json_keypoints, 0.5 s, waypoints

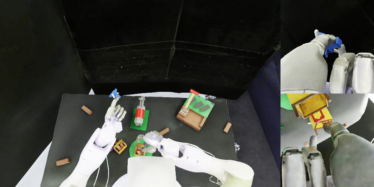R 356 19 129, -9 51 -86, -96 -26 -5, 27, tips -40 -85 194, -37 -117 193, -18 -81 94, 4 -77 91, 19 -89 78. L 562 137 341, 69 -43 58, 55 -21 -81, 15, tips -39 89 191, -39 113 192, -19 77 97, 5 76 97, 19 85 80. Camera 75 38 1285, 47 -2 -88, -2 -100 1
{"right": {"points": [367.0, -41.6, 232.0, 378.8, 25.2, 130.2, 333.1, 13.0, 127.9], "thumb": [-40.1, -84.9, 194.3], "index": [-37.0, -117.0, 192.9], "middle": [-17.8, -80.9, 93.8], "ring": [3.8, -77.5, 91.1], "little": [19.0, -89.1, 77.6]}, "left": {"points": [478.5, 188.1, 270.8, 571.2, 133.5, 326.7, 552.0, 140.6, 354.7], "thumb": [-39.2, 89.4, 190.9], "index": [-38.6, 113.2, 191.5], "middle": [-19.2, 77.2, 97.2], "ring": [4.6, 75.9, 97.2], "little": [18.6, 85.4, 80.4]}}

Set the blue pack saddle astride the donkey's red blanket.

{"right": {"points": [367.1, -41.4, 232.1, 379.9, 25.8, 130.5, 332.3, 13.0, 128.0], "thumb": [-40.0, -85.3, 194.1], "index": [-36.9, -116.7, 192.8]}, "left": {"points": [479.5, 160.0, 228.2, 585.1, 126.3, 275.3, 579.5, 137.0, 291.2]}}
